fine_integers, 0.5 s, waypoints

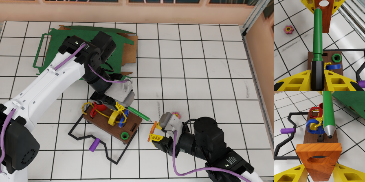R 204 -102 154, 45 77 -46, 86 -51 -1, 29. L 281 0 192, -32 -57 -76, -84 54 -5, 14. Camera 1 -4 859, 44 -5 -90, -3 -100 5
20441,-10174,15445,-20154,-11289,-12178,2903,28064,-20,19249,11751,-22041,4951,1380

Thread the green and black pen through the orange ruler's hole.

22003,-8881,16003,-20207,-10960,-12521,1764,27879,312,19246,11872,-22241,4741,0
